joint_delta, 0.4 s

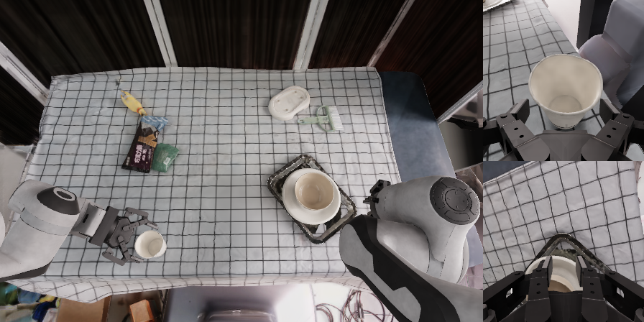R joints -6 -10 -6 -159 -3 161 48, 426 -334 154, 20 -5 -98, -96 20 -21, 30. L joints 23 19 -1 -144 -42 118 119, 330 247 49, -22 -74 -64, -96 29 0, 85. Camera 236 -17 873, 40 1 -92, 4 -100 0

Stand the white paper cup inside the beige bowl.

R495496507495501500498499 L500500500500500500500501
